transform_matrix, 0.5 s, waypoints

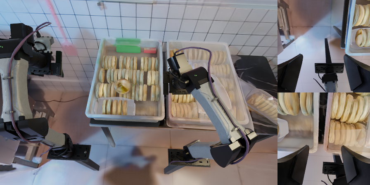R 254 -201 246, 51 3 -86, 6 -100 1, 67. L 272 352 316, 47 -1 -88, -1 -100 1, 87. Camera -159 -44 922, 51 1 -86, 4 -100 2
right matrix: 0.859 0.063 0.508 0.254 0.057 -0.998 0.026 -0.201 0.508 0.007 -0.861 0.246; gripper: 0.067
left matrix: 0.882 -0.005 0.470 0.272 -0.002 -1.000 -0.007 0.352 0.470 0.005 -0.882 0.316; gripper: 0.087

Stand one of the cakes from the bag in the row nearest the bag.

right matrix: 0.808 0.018 0.589 0.249 0.016 -1.000 0.008 -0.124 0.589 0.003 -0.808 0.222; gripper: 0.057
